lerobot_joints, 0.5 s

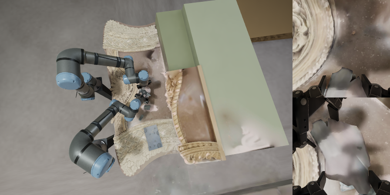R joints -39 -112 -110 -23 91 -2, 514 95 86, 26 33 -91, 79 -61 0, 83. L joints -91 -103 -109 -58 90 256, 531 194 97, 0 1 -100, 97 24 0, 70. Camera 496 -124 1191, 3 19 -98, 99 -16 1
{"right_j1.pos": -39.1, "right_j2.pos": -112.5, "right_j3.pos": -110.2, "right_j4.pos": -22.7, "right_j5.pos": 90.6, "right_j6.pos": -1.9, "right_grip.pos": 95, "left_j1.pos": -90.5, "left_j2.pos": -103.4, "left_j3.pos": -108.5, "left_j4.pos": -57.9, "left_j5.pos": 90.2, "left_j6.pos": 255.6, "left_grip.pos": 79}

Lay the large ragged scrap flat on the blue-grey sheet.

{"right_j1.pos": -39.0, "right_j2.pos": -112.5, "right_j3.pos": -110.2, "right_j4.pos": -22.7, "right_j5.pos": 90.6, "right_j6.pos": -1.9, "right_grip.pos": 49, "left_j1.pos": -90.6, "left_j2.pos": -103.4, "left_j3.pos": -108.3, "left_j4.pos": -58.1, "left_j5.pos": 90.2, "left_j6.pos": 255.5, "left_grip.pos": 96}
